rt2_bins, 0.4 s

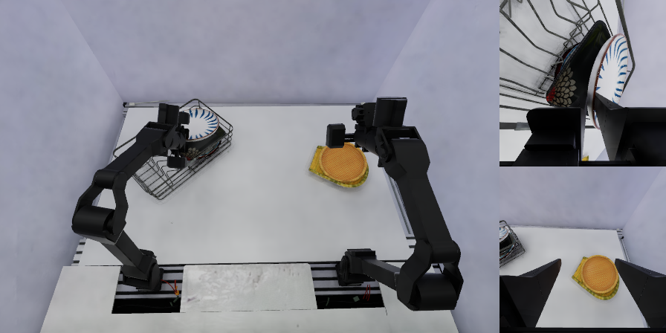R 353 -302 297, 78 2 -63, 3 -100 1, 85. L 445 223 141, 60 -8 -80, 79 -11 60, 7. Camera -103 3 852, 52 -1 -85, -2 -100 0

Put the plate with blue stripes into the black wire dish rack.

0 128 128 128 128 128 128 4 125 129 112 133 159 129 255
